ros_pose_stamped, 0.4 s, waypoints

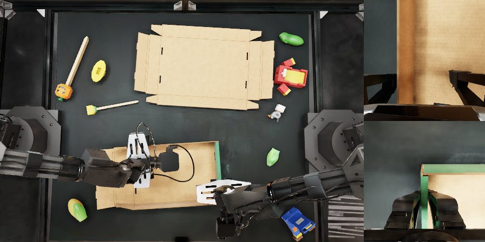R -128 -111 15, 1 -1 -100, -7 100 -1, 8. L -36 108 18, 19 -19 -96, -98 -10 -17, 66. Camera 1 3 847, 7 0 -100, 1 -100 0
right_pose: {position: {x: -0.1278, y: -0.1112, z: 0.0150}, orientation: {x: -0.035, y: 0.999, z: -0.005, w: 0.004}}
right_gripper: {position: 0.0079}
left_pose: {position: {x: -0.0360, y: 0.1084, z: 0.0178}, orientation: {x: 0.730, y: -0.670, z: 0.134, w: 0.007}}
left_gripper: {position: 0.0660}

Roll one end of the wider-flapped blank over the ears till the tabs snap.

right_pose: {position: {x: -0.1282, y: -0.1104, z: 0.0190}, orientation: {x: -0.034, y: 0.999, z: -0.003, w: 0.003}}
right_gripper: {position: 0.0000}
left_pose: {position: {x: -0.0326, y: 0.1125, z: 0.0154}, orientation: {x: 0.731, y: -0.670, z: 0.131, w: -0.001}}
left_gripper: {position: 0.0672}
